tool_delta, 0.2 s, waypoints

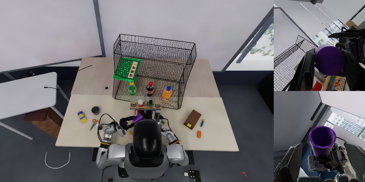R 26 833 355, -77 -60 23, -40 73 55, 62. L -10 816 341, 92 -33 21, 39 74 -55, 35. Camera 1027, 0 83 55, 100 1 0

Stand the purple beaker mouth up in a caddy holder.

R501498521499500500501 L500500500500500500465
